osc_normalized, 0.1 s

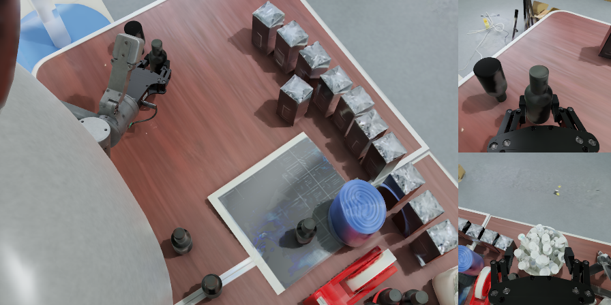R 467 -327 315, 79 23 -57, 27 -96 -2, 69. L 302 365 59, 72 56 -40, 61 -79 -1, 32. Camera 125 -184 974, 20 32 -93, 85 -53 0

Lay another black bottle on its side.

[0.000, 0.000, 0.000, 0.000, 0.000, 0.000, -1.00, -0.010, 0.002, -0.013, 0.001, 0.001, 0.005, 1.00]
